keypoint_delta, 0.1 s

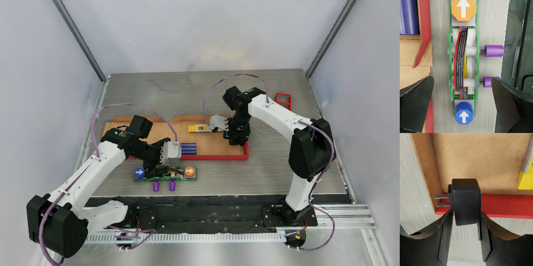R 156 760 408, -15 99 -6, 2 7 100, 31. L -151 737 285, 56 83 0, 2 -1 -100, 80. Camera 853, -1 87 50, 100 2 0

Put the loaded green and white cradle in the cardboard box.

R495511498498502536496497474 L500523500501499496500499505
